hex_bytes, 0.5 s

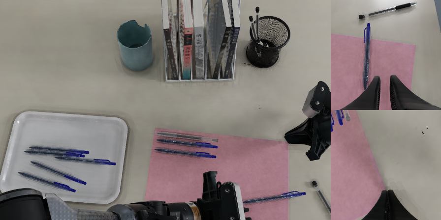R 256 829 299, -66 75 4, 46 36 81, 0. L 131 800 127, 77 62 14, 11 9 -99, 11. Camera 853, -2 92 40, 100 2 0

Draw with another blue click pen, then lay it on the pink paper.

8008247EC7F580280EFFF8FE73784686A45A838BDC
